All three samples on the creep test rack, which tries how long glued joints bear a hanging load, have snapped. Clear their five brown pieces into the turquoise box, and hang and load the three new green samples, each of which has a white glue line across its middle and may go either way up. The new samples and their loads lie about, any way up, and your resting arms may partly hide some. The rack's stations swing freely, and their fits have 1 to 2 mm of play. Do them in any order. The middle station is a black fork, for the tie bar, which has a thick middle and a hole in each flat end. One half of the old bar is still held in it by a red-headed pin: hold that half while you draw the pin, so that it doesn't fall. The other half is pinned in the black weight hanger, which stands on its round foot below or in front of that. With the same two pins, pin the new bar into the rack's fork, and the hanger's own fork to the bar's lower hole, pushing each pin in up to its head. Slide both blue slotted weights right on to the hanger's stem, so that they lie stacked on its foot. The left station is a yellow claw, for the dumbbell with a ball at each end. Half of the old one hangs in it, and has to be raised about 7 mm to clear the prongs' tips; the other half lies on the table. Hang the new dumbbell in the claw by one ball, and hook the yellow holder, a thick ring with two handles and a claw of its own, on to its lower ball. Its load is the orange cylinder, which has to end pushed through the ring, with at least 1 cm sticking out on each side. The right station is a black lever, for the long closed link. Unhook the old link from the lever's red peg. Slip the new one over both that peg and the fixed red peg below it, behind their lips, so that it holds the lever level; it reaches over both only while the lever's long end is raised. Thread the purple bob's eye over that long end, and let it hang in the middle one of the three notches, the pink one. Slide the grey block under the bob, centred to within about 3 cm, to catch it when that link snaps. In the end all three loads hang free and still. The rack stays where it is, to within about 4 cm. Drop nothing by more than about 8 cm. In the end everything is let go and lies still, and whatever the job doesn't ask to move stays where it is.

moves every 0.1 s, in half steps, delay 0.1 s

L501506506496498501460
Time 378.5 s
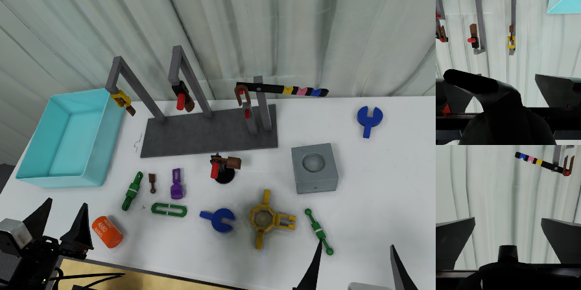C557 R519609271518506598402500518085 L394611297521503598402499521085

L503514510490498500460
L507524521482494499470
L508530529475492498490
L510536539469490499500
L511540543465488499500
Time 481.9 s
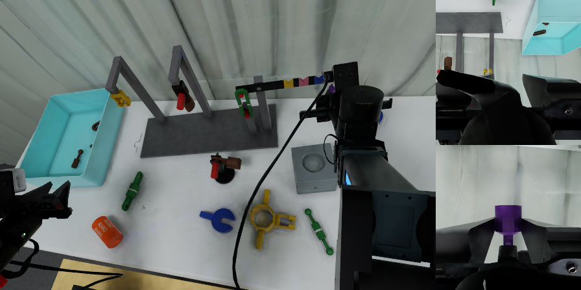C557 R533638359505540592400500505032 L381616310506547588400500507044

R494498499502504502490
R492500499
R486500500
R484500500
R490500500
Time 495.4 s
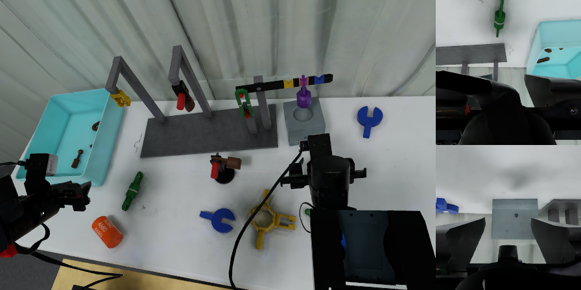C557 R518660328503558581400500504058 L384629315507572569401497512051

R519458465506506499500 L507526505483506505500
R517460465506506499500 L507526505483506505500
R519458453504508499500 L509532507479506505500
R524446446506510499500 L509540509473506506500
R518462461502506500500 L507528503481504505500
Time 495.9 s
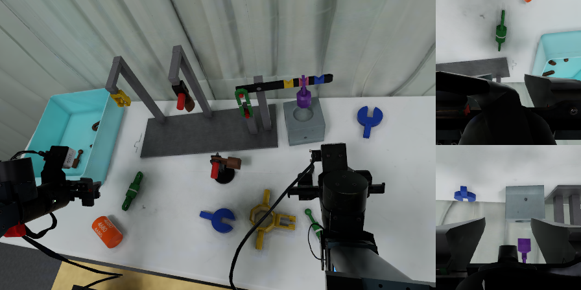C557 R522650318509555583400501510058 L385636318506582556401496517051

R516466459502506500500 L507528503481506505500
R518460449502506500500 L509532507476506504500
R522450442504508499500 L511540508472508504500
R514464461502506500500 L506528501481506505500
R512468460502506502500 L506530501481506505500
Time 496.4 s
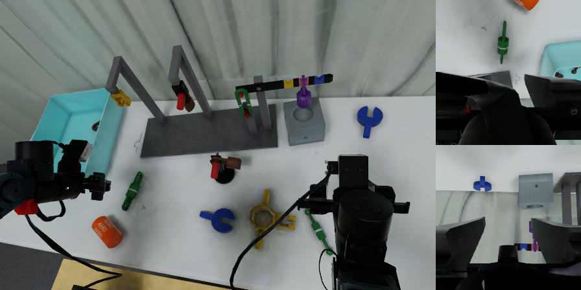C557 R527639307514552584401501516058 L386642320505591542402496521051

R517462449502506502500 L509534505477506506500
R521450440504508501500 L511540504472506504500
R512468460 L508530499478506503500
R512472458500504500500 L506530499478506503500
R515464449500504500500 L509534503477506506500
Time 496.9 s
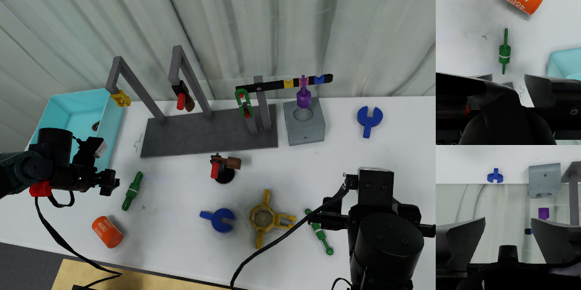C557 R531631297519550584402501522058 L388649323504596527403497524051

R518452443502506500500 L509540503473506506500
R510470458 L506530497478506503500
R506480463500502500500 L505526493480504503500
R507478465500502500500 L505522495482504503500
R507472469502502500500 L505524495482504503500
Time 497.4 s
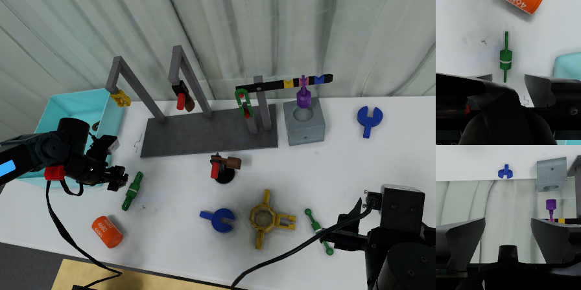C557 R534622287523549584404500527058 L389655325501599513404498528051

R506478473502502500500 L505522493484504502500
R505480479 L505518493486504502500
R504482485 L505514493488504502500
R502484488 L503512491488504502500
R500482490502500498500 L503514491488504502500
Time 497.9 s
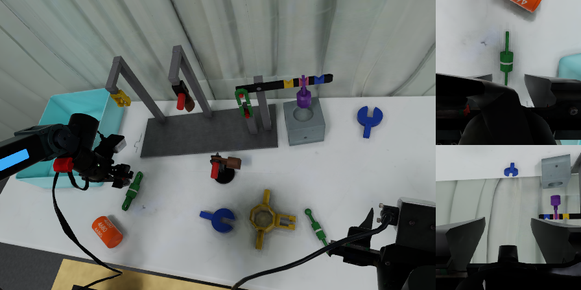C557 R536619282525549584404499529058 L389658327500600506404498529051

R500482488 L503514491490502502500
R502482488 L505514491490502502500
R504484489 L505512491490502502500
R499488496 L502510490492502501500
R498492498 L502508488494502501500
